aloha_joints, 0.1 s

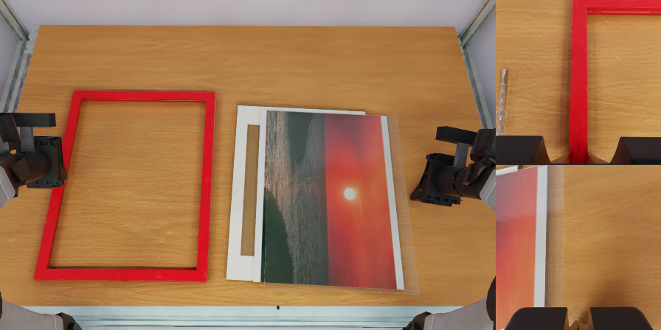R joints -21 97 53 -26 -21 -12, 305 -370 15, 42 22 -88, -5 -96 -26, 0. L joints 18 96 52 -14 10 16, 346 401 24, 55 0 -84, -1 -100 0, 18. Camera 18 5 843, 40 -1 -92, 0 -100 2
[0.314, 1.677, 0.910, -0.249, 0.171, 0.276, 0.24, -0.371, 1.694, 0.921, -0.461, -0.362, -0.204, 0.00]

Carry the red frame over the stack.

[0.262, 1.694, 0.933, -0.253, 0.164, 0.247, 0.00, -0.371, 1.694, 0.921, -0.461, -0.362, -0.204, 0.00]
